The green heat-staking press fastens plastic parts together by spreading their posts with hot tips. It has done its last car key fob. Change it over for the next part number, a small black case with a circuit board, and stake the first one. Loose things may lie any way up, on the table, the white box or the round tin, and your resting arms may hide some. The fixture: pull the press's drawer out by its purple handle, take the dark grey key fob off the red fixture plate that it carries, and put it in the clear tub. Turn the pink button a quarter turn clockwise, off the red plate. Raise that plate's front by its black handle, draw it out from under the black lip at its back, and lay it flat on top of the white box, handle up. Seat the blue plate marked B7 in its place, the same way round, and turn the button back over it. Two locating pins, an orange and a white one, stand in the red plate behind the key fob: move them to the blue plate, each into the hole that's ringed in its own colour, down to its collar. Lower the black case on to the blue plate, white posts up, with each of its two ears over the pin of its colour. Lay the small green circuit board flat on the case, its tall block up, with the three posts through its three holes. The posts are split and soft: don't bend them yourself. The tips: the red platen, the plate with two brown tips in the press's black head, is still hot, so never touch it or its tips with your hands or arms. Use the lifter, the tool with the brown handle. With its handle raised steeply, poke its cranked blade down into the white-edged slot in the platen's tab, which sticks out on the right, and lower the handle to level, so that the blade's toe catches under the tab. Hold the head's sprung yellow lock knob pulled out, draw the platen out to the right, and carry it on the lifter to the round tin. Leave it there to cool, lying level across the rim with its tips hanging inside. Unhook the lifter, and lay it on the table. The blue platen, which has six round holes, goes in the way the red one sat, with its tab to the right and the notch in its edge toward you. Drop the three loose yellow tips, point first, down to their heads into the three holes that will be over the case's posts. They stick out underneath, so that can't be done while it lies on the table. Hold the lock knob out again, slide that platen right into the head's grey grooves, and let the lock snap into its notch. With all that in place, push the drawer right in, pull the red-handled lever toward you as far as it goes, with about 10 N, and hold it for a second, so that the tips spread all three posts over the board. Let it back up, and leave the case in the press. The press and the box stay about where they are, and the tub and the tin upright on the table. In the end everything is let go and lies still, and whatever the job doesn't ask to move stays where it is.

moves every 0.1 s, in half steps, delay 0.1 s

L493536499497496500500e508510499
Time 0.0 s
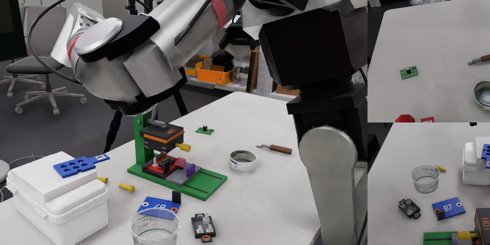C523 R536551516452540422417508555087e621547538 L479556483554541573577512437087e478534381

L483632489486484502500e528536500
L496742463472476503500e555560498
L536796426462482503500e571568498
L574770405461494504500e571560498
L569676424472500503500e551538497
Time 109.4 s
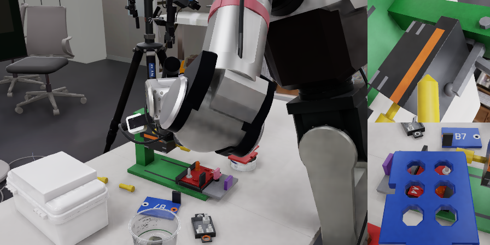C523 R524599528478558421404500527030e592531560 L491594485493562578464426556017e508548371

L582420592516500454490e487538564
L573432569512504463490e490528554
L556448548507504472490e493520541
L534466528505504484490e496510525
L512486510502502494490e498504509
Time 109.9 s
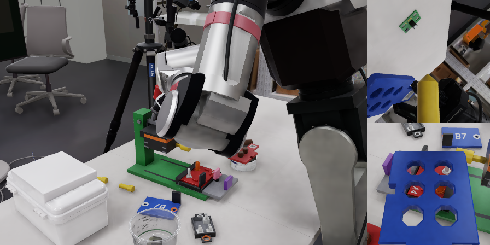C523 R524599528478558421404500527030e592531560 L508579500513554583443436551017e505555384

L503498503
hold
hold
hold
L503500505498498496490e501502506
L509506518495494483490e498510522
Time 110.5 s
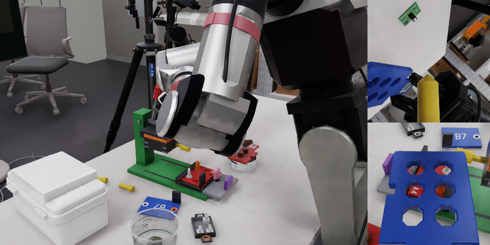C523 R524599528478558421404500527030e592531560 L508579501513554583441437551017e505557387

L516514531488492470490e495516545
L529518541481490459490e493520563
L540514550478488454490e493520576
L548512552476490453490e493516582
L552506547474492456490e494510580
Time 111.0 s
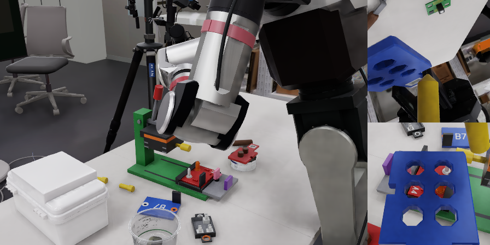C523 R524599528478558421404500527030e592531560 L517583512527561575418474551017e504560400

L550502540475494462490e495506573
L542498531481496472490e498502557
L526498519487498484490e498500534
L511498506494500495490e499500514
hold
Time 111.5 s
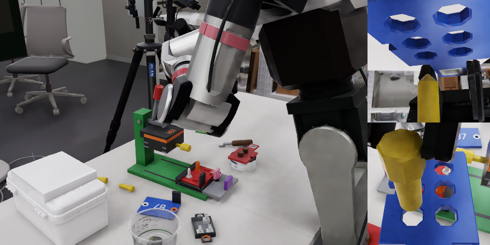C523 R524599528478558421404500527030e592531560 L525583518538565566413500550017e503561414

hold
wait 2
L500510503498500499490
L500520503497500497490
L502522501
L500518500e479492494
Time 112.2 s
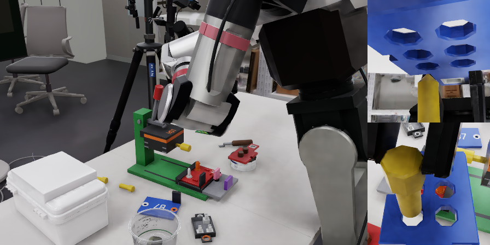C523 R524599528478558421404500527030e592531560 L525586518539565565413501550017e503561414

L501520498e475492493
L498520499
L500520500
L500522500
L500524500
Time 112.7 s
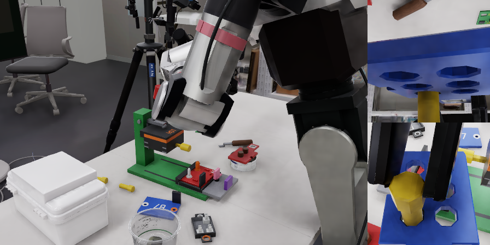C523 R524599528478558421404500527030e592531560 L525591518539565565414502550017e501560413

L500522500e488496496
L500512500500500500514e487494497
L500504500500500500510
L500502500500500500505
hold
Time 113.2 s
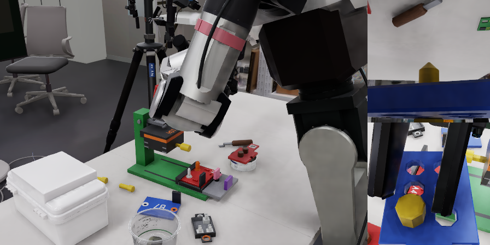C523 R524599528478558421404500527030e592531560 L525594518539565565414502550026e499560412

hold
hold
L495494493
L493486487
L479468468
L470452451
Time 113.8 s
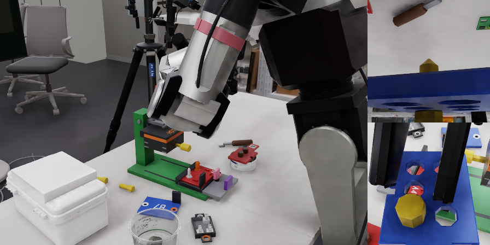C523 R524599528478558421404500527030e592531560 L523590515539565565414502551026e496558410

L456450449497510510500
L450454454495524522500
L443452459497528526500
L444452458496528525500
L444452458494528526500
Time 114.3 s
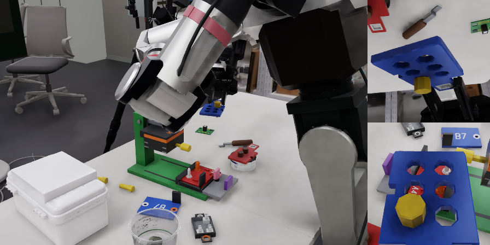C523 R524599528478558421404500527030e592531560 L511578502539574554426491566026e483549405

L443450459496528527500
L444450458494528526500
L444452458494528526500
L443452459497528526500
L444452458496526525500
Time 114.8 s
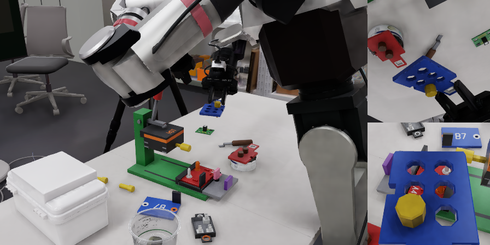C523 R524599528478558421404500527030e592531560 L497566490533585540450480584026e469535404

L444452458494526526500
L444452458494528526500
L468470476499516514500
L491490495e492480494
Le495488496
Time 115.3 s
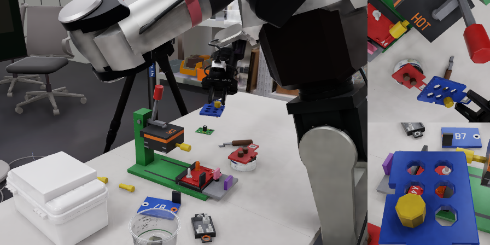C523 R524599528478558421404500527030e592531560 L487557482525591533468476592026e463525402

hold
hold
hold
L497506503499502502500e500500503
L489522507499504504500e501502506
L481546511499510507500e503508505
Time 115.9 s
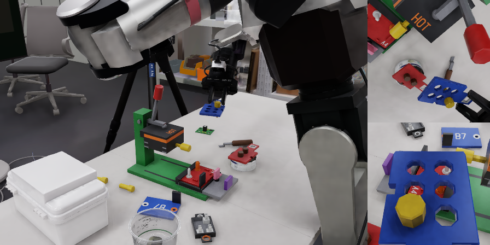C523 R524599528478558421404500527030e592531560 L486559483524592532470476592026e463524402

L477570512498514512500e505512507
L471594510496518515500e505514509
L466610501493524518500e507516511
L461622491491530524500e507518511
L461630479489536527500e508518512
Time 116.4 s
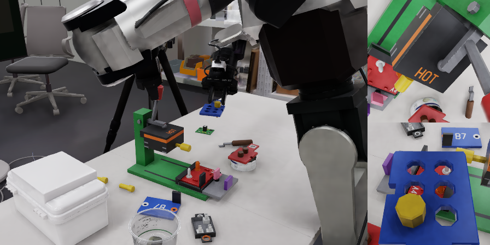C523 R524599528478558421404500527030e592531560 L477584485515596525495476597026e465528404

L462630467486540527500e510518510
L461624459484542526500e508518509
L464612453484542526500e509516508
L466596450486540524500e507514503
L474578453485536519500e507512503
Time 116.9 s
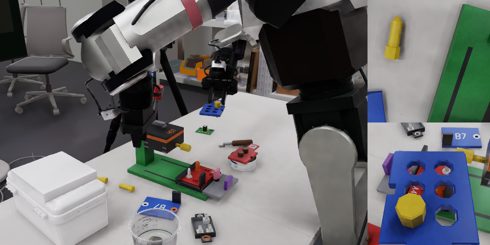C523 R524599528478558421404500527030e592531560 L467615474497599510537492592026e467532407

L480558461487528513500e505508504
L488534477494516508500e502504501
L493512492497506503500e500502500
hold
hold
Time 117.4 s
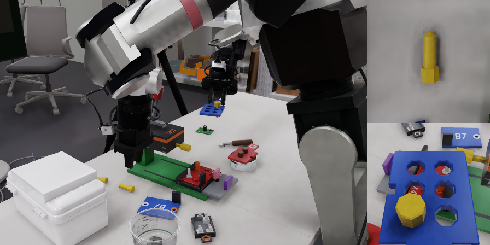C523 R524599528478558421404500527030e592531560 L465623469492600505550500587026e468534408

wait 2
L497512500500500500505
L495524503500500500505
L495530503
L496530502
L496528502
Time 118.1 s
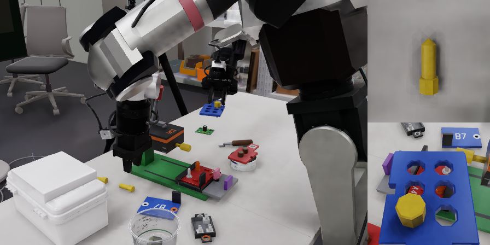C523 R524599528478558421404500527030e592531560 L463628470492600505550500587030e469536410

L495530503
L495530503500502500500
L497522500
L497522500
L497528500
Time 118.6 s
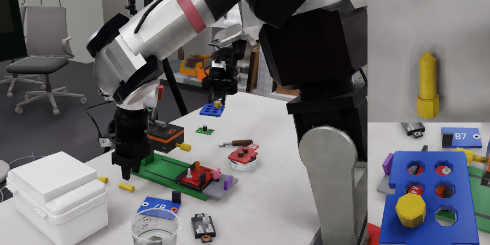C523 R524599528478558421404500527030e592531560 L462634471492600505550500586030e471539413

L497532500
L497532500
L499530502
L500530500
L498528499
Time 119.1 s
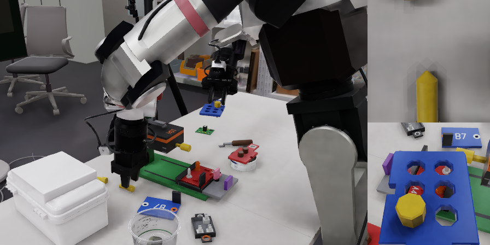C523 R524599528478558421404500527030e592531560 L460641472491599505550500586030e474542416

L500518497
L501514498
L501516498
L501510498500502500477
L501504498500502500477
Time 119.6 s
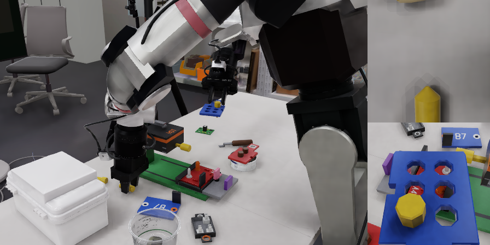C523 R524599528478558421404500527030e592531560 L460645472491600505551500586019e475543419

L503502500500500500489
L501502498500500500492
L501502498500500500492
L501502498500500500492
L501492498
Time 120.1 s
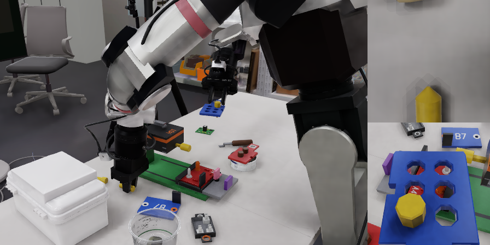C523 R524599528478558421404500527030e592531560 L460645472491600505551500586017e475543418

L501480498
L498456499
L497436500
L495456503
L497486503
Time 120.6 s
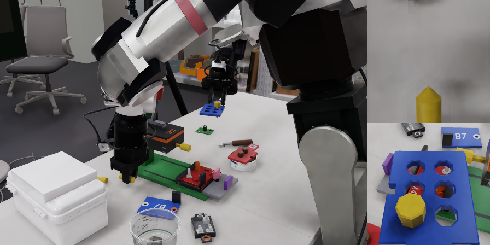C523 R524599528478558421404500527030e592531560 L460636472491599505551500586017e472539414

hold
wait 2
L501488506501496496490e497496497
L506456521507484488490e490488490
L514412540515472478490e482476478
L520372549520468472490e477466468
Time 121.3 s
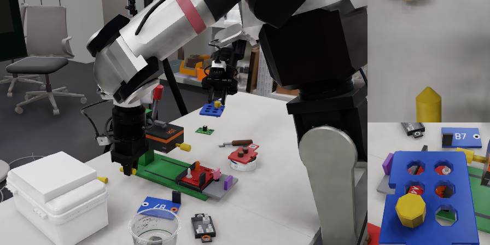C523 R524599528478558421404500527030e592531560 L463626476500600509540491591017e469536411

L522340549522470469490e476460460
L526320541522476469490e477456458
L530320524520484475490e480456458
L530338504517494483490e484458462
L528376491510500488490e489466468
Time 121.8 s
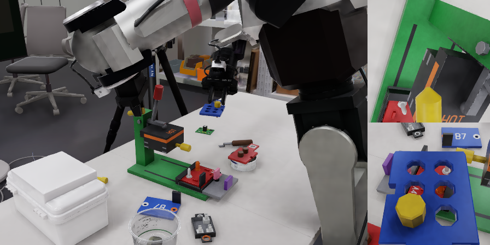C523 R524599528478558421404500527030e592531560 L471582484522593529517467593017e464527403

L518426491505500494490e494480482
L505472497e499492492
L501496498
hold
hold
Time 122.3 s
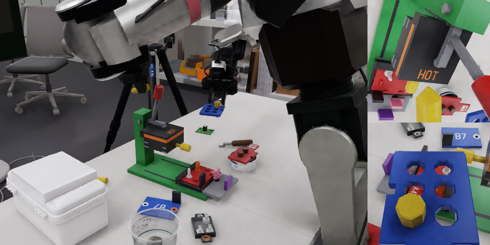C523 R524599528478558421404500527030e592531560 L473572483524592531516465592017e464525400

hold
L510506503502498494490e504508498
L545524518508492481490e517534498
L586544536514484463490e537566496
L620554548520476447490e559592491
L639546558521464432490e584604485
L639532560521452422490e610608478
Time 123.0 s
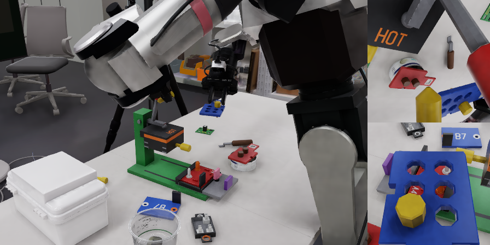C523 R524599528478558421404500527030e592531560 L497582493549572550483452586017e477540398

L622516562520442418490e632598473
L593502557517434419490e646582471
L558496549513432423490e651560472
L527496537508434429490e644538480
L504502524504440441490e625520485
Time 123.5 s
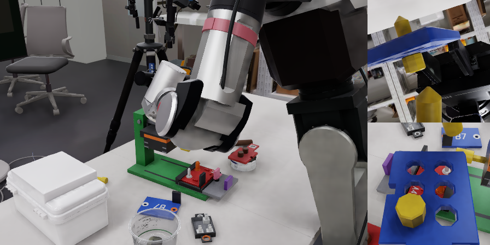C523 R524599528478558421404500527030e592531560 L518583508542525587414481547017e509559392

L493506512501454457490e596508492
L491506505500472474490e557502497
L493502502500488490490e521500499
hold
hold
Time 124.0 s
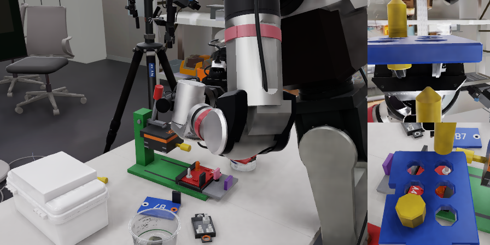C523 R524599528478558421404500527030e592531560 L517583509526518595404500526017e525561391

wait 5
L497512500498500499490
L496524502496500499490
L499524502
L502518501e480498499
L502518501e477498497
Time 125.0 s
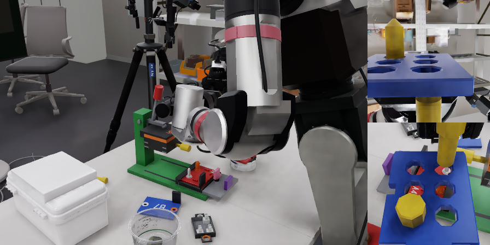C523 R524599528478558421404500527030e592531560 L516588510525519595403501525017e525562392

L503520500
L503520500
L500522500
L500520500e488500506
L502520501e485500503
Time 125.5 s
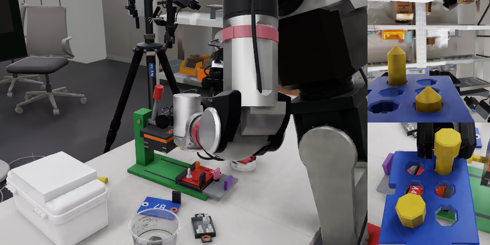C523 R524599528478558421404500527030e592531560 L516593509525519595403501525017e523562392

L502514501502500501514
L500504500500500500510
L500498500500502500505
hold
hold
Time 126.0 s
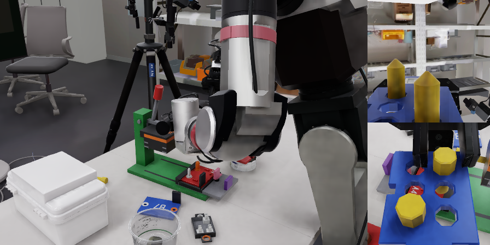C523 R524599528478558421404500527030e592531560 L516595510525519595403501526026e521562392

hold
L498494493
L497488485
L492470462
L485454445
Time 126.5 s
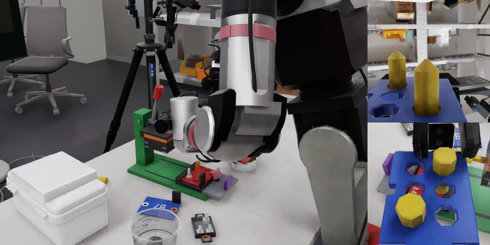C523 R524599528478558421404500527030e592531560 L515591506526518595403501526026e518560388

L473454445494508513500
L466460452488518524500
L460458457487522528500e403454461
L461458459488524531500e408448467
L461460459488524531500
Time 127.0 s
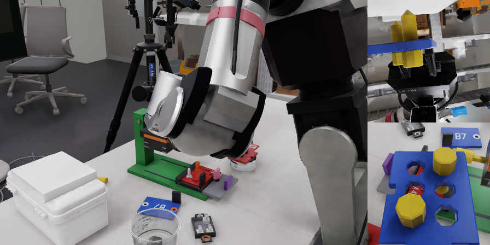C523 R524599528478558421404500527030e592531560 L507581493534533588410486540026e503549376

L460460457487522528500
L460458457487522528500
L461458459487522528500
L461458459489522530500
L460460457487524528500
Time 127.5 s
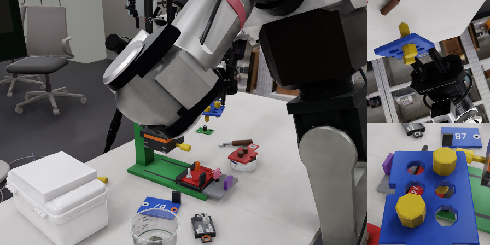C523 R524599528478558421404500527030e592531560 L496570481540553575426471560026e487536371

L476476476492514517500
L493492497499502504500
hold
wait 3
L490518502498504509500e492502509
L468564505492516529500e478508531
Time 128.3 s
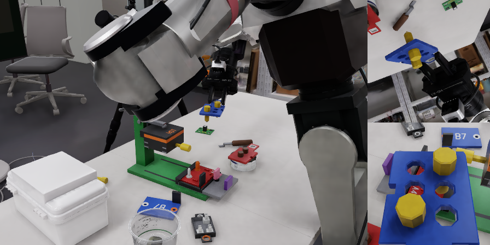C523 R524599528478558421404500527030e592531560 L493569478539559570433466566026e480530373

L441610506481530549500e461512558
L423628503474538558500e454510573
L420610497473538556500e459504570
L443570495481526536500e472498547
L476526498493510515500e488498518
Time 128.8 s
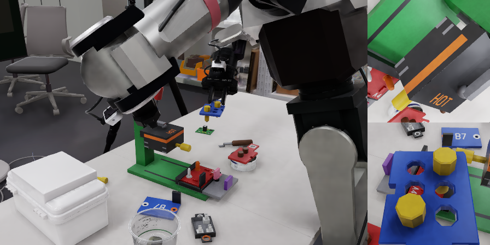C523 R524599528478558421404500527030e592531560 L475596478524585546473460588026e473531385

L493504499
L500500500
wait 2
L493510502497504503500e498502509
L478540505492512517500e493510528
L458574507483522530500e489516552
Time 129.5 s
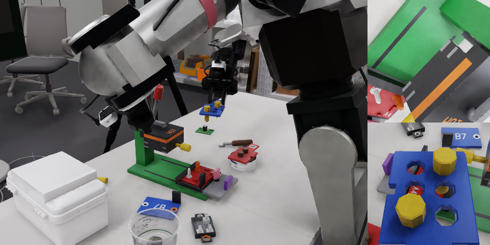C523 R524599528478558421404500527030e592531560 L472601478519588543480461590026e471532391

L444594506476532540500e487518574
L427596505470540547500e485514588
L418582503466546552500e489508594
L412556504467546553500e491500588
L421530506472538544500e495496570
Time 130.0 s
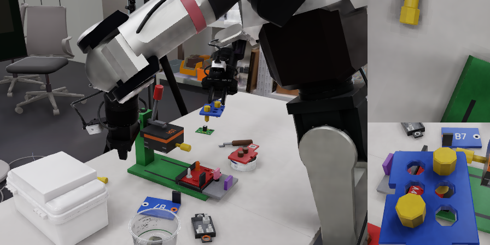C523 R524599528478558421404500527030e592531560 L453623479488598515528489595026e469535408

L447512506483522527500e498496544
L478502502494508511500e499498517
L494500501
hold
hold
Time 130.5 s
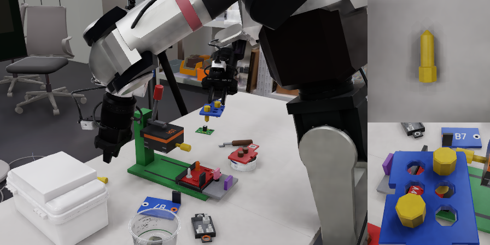C523 R524599528478558421404500527030e592531560 L446624479477597510538500592026e469535417

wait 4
L494512501500500500506
L490522502500500500506
L492526504
L492526504
L491526505
L491526505
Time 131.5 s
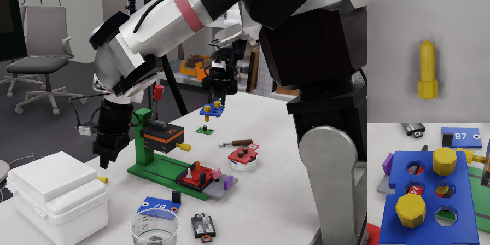C523 R524599528478558421404500527030e592531560 L443631481477597510538500592031e470537420

L492528504
L494518501
L496518502
L493524505
L495528503
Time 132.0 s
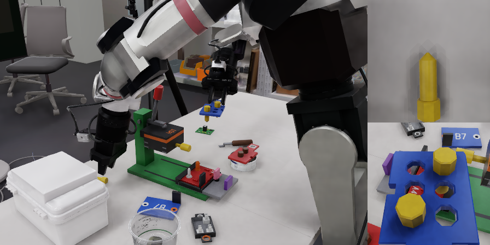C523 R524599528478558421404500527030e592531560 L442637482477597510538500592031e473540425

L493526502
L493526502
L492526504
L495520503
L496516502
